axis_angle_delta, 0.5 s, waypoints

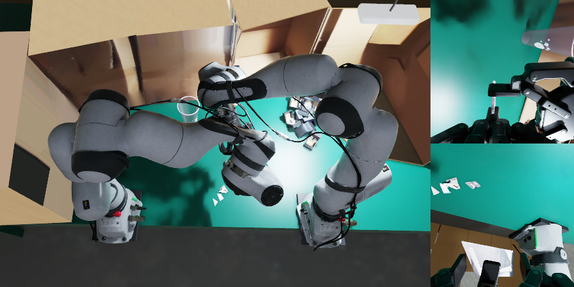R 165 -83 180, -65 -40 -64, 52 -85 0, 72. L 159 -84 187, 66 15 -74, 64 40 66, 3. Camera -300 29 1284, 42 -1 -91, 2 -100 1

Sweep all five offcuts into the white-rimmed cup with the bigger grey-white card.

right position: 0.7 0.5 0.5; rotation: -0.28 -0.69 0.67 0.5; gripper: 7.2
left position: -0.1 -0.2 -0.2; rotation: -0.52 0.84 -0.19 0.8; gripper: 0.0
